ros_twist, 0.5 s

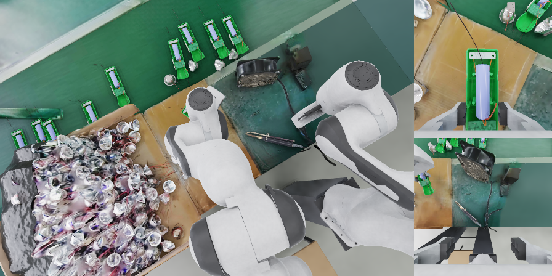R 325 -205 296, -3 0 -100, -1 -100 0, 78. L 515 86 88, 0 0 -100, 40 -92 0, 39. Camera 295 186 1248, 13 -7 -99, -51 -86 -1

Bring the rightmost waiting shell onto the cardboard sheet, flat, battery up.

right_twist: {linear: {x: 0.000, y: 0.000, z: 0.000}, angular: {x: 0.00, y: 0.00, z: 0.00}}
right_gripper: {position: 0.078}
left_twist: {linear: {x: -0.090, y: -0.022, z: -0.049}, angular: {x: 0.00, y: 0.00, z: 0.20}}
left_gripper: {position: 0.033}
